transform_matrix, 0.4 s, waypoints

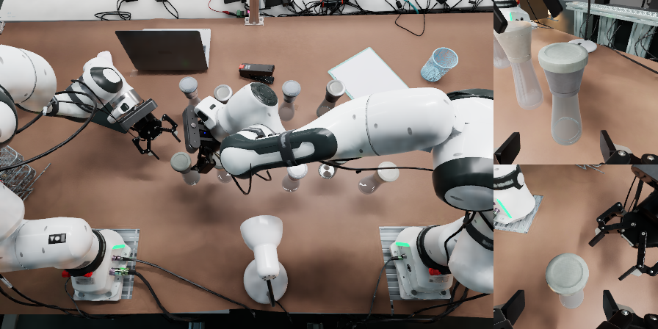R 266 204 209, -11 62 -78, 99 16 -2, 89. L 320 300 114, -63 -58 -52, -69 73 1, 89. Camera -44 18 1044, 32 2 -95, -1 -100 -2
right matrix: -0.112 0.987 -0.111 0.266 0.768 0.157 0.621 0.204 0.631 -0.016 -0.775 0.209; gripper: 0.089
left matrix: -0.368 -0.689 -0.625 0.320 -0.364 0.725 -0.585 0.300 0.856 0.012 -0.517 0.114; gripper: 0.089

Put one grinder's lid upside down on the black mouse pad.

right matrix: -0.127 0.986 -0.109 0.263 0.758 0.168 0.630 0.234 0.640 -0.003 -0.769 0.185
left matrix: -0.371 -0.689 -0.622 0.268 -0.352 0.725 -0.592 0.253 0.859 -0.001 -0.512 0.076
